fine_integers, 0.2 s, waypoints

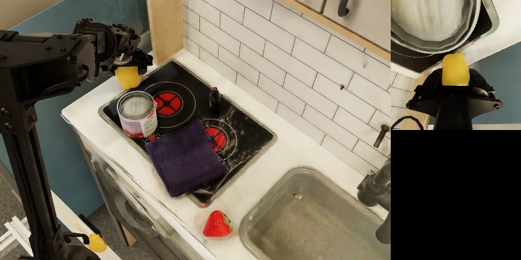R 311 254 47, 33 38 -87, -75 66 1, 43. Camera 14 -201 595, 42 39 -82, 69 -73 0
31070,25435,4717,-10834,24204,3043,4301

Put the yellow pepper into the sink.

30843,24731,5905,-10784,24291,2906,3106
